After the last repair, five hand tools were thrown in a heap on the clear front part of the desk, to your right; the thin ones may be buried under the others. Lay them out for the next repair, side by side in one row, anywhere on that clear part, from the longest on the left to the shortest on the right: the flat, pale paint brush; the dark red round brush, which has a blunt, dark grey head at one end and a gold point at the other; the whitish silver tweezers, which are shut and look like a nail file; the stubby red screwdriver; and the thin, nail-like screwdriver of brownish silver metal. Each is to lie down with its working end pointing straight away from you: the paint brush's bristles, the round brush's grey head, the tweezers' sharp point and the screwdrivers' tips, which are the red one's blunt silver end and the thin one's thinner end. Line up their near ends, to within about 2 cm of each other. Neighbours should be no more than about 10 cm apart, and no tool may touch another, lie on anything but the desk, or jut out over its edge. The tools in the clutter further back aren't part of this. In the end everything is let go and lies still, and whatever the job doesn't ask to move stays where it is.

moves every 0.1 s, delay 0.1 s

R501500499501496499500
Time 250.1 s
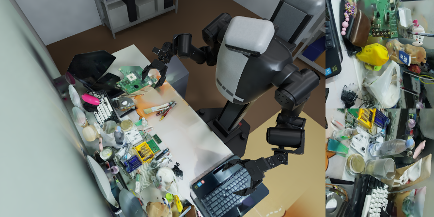C558 R474718423447557437423501564092e578711481 L569721286423558474468500595092e662711361

R502501497502492498500
R503501497504487498500
R504502496505483498500
R503502497506481498500
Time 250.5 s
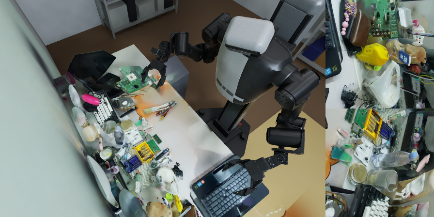C558 R477719421462561430413501549092e571708488 L569721286423558474468500595092e662711361

R503503497506482498500e467484530
R503503496506482498500
R504504497506481498500
R504504495506481499500
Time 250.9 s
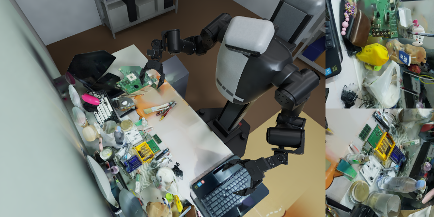C558 R479720419480566428404501527092e560703498 L569721286423558474468500595092e662711361

R504505495506481499500
R505505495506481500500
R504505495506481500500
R505505495506481500500
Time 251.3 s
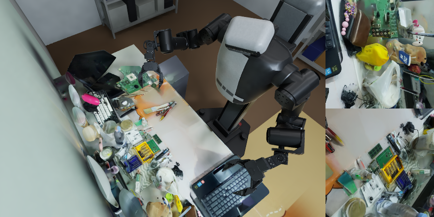C558 R482722417503573432400501496092e547695503 L569721286423558474468500595092e662711361

R504505495506481501500
R505506495506481501500
R505506495507481501500e469474506
R505506495506481502500e468472505
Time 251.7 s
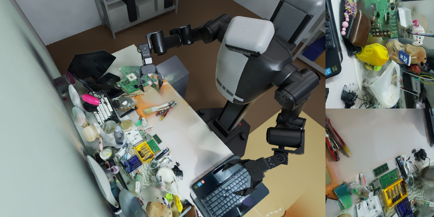C558 R484723415518578440404501472092e537689504 L569721286423558474468500595092e662711361

R504506496506481503500
R505507495506481502500
R504506495506481503500
R503506495505481504500e475480492
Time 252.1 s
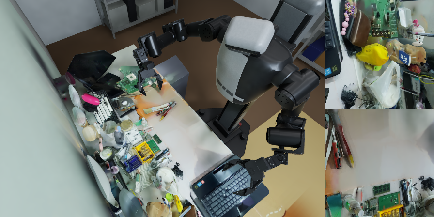C558 R486726413530583453415501447092e526681504 L569721286423558474468500595092e662711361

R504506494505481504500e476481491
R503507496505481504500
R504507495505481504500
R504506494504481505500e483494484
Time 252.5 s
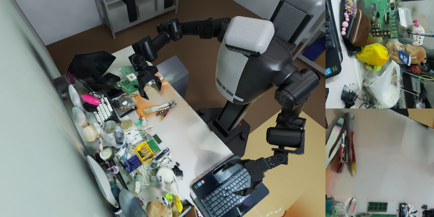C558 R488729411537588470436501424092e517676498 L569721286423558474468500595092e662711361

R504506492503481505500e483491485
R503507495503481505500
R504507495503481505500
R505507493502481505500
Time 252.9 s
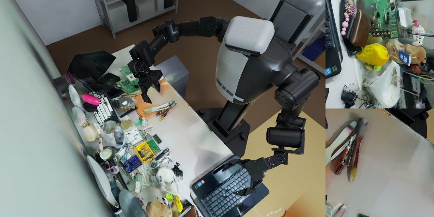C558 R490732409537592484459500409092e511675492 L569721286423558474468500595092e662711361

R504507493502481506500e487493485
R504507493502481506500e487489487
R503506496502481506500
R503507495501481506500
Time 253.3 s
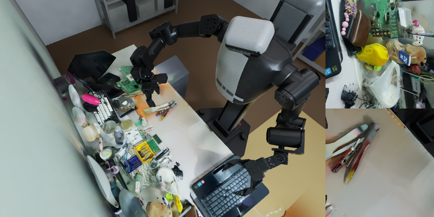C558 R492734406531595496486500401092e508674486 L569721286423558474468500595092e662711361

R504508494501481506500
R504508493500481505500e490492487
R505508493499481505500e489488489
R502507496500482506500
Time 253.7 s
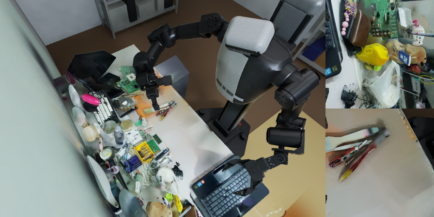C558 R494737404525597502510499401092e506674480 L569721286423558474468500595092e662711361

R503508495500482506500
R505509493499481506500
R505509494498481506500e493490491
R505508494497481505500e491487492
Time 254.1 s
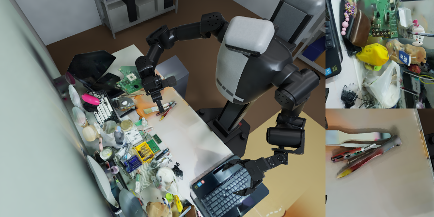C558 R496741401516599506536500407092e504673476 L569721286423558474468500595092e662711361

R502507496498480506500
R503508495498481505500
R505508494497483504500
R502505496498489503500e495492495
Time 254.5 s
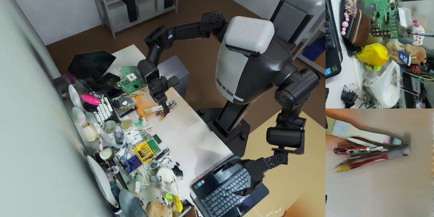C558 R497744399506600505563500422092e501670473 L569721286423558474468500595092e662711361

R502504496498491502500e495490496
R500503498498490503500
R502505498499491502500
R503504497499491502500
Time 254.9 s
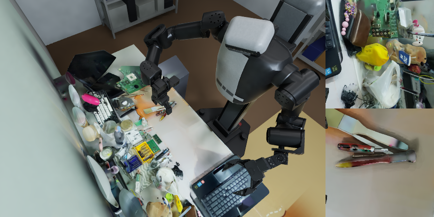C558 R498746398502600503572500431092e500668471 L569721286423558474468500595092e662711361

R502503498499495501500
R501502498498495501500
R502503497498493501500e498497498
R502502498499494501500e498497498
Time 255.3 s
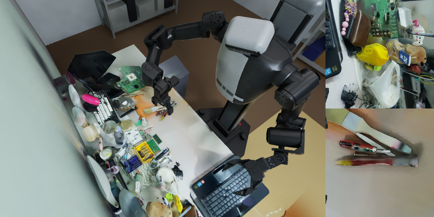C558 R499748397501600500578500438092e500669470 L569721286423558474468500595092e662711361

R500501499500497501500
hold
hold
hold
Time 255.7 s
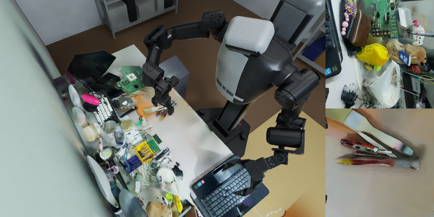C558 R499748397500600500580500440092e500668470 L569721286423558474468500595092e662711361

hold
R501502500500500500489
R501504501500500500489
R501506502500500500490
R501505502500500499495
R501504502500501499487
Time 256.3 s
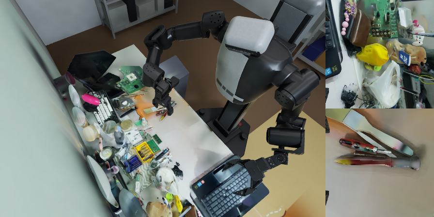C558 R499749397500600500580500440082e500669470 L569721286423558474468500595092e662711361

R500505501500501500488
R500506501500501500490
R500504501
R500504501499500500488
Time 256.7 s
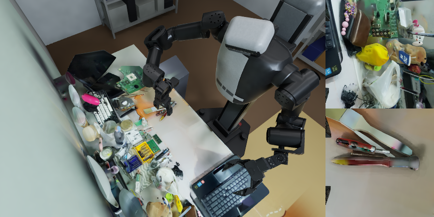C558 R499751398500600501580500440071e501669470 L569721286423558474468500595092e662711361

R500505501499500500488
R501505502500500500491
R500504502
R500504501500501500487
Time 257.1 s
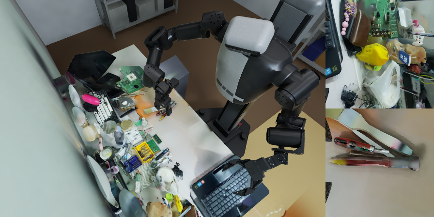C558 R499753398500600500580500440060e501670471 L569721286423558474468500595092e662711361

R500505501500501500488
R500506501500501500490
R500504501
R501504500500501500487
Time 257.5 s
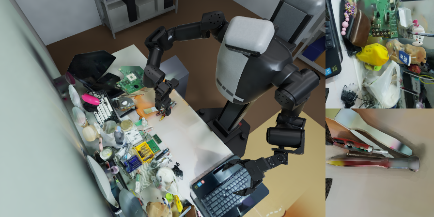C558 R499755399500600500580500439049e501671471 L569721286423558474468500595092e662711361

R500505500500501500488
R501506500500500500491
R500504500
R501504500500500499487
